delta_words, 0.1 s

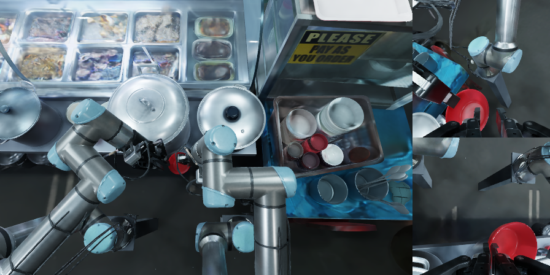R -54 812 158, -31 95 0, -95 -31 -2, 4. L -146 785 148, 55 77 -32, -77 32 -55, 25. Camera 1242, 0 95 30, 100 0 0

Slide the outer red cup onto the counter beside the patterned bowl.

R left 1 down 1 near 2 tipaway 0 close 4 L right 0 tipaway 0 open 1
